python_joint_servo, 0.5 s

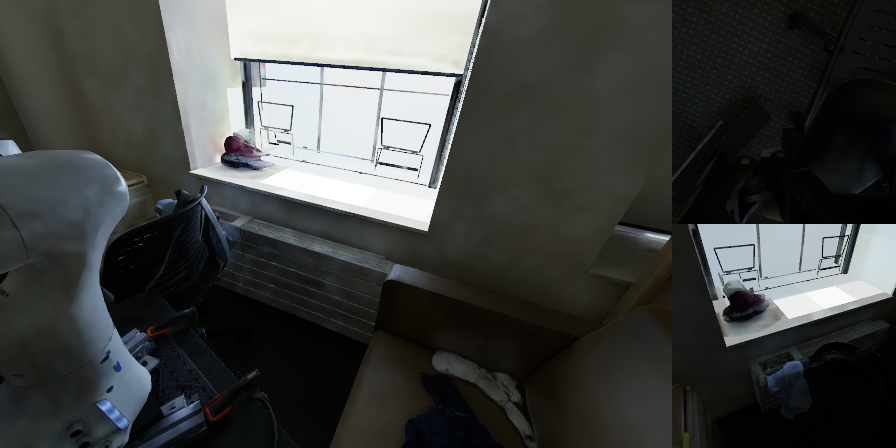R joints 108 30 -17 -132 25 158 116, 21 512 -21, -3 -1 -100, 74 67 -3, 55. Camera 26 -420 498, 70 52 -48, 63 -78 7
arm.servo_j([1.879, 0.519, -0.304, -2.297, 0.432, 2.755, 2.022])
arm.gripper.move(0.055)

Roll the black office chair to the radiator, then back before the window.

arm.servo_j([1.668, 0.433, -0.186, -2.493, 0.273, 2.918, 1.600])
arm.gripper.move(0.016)
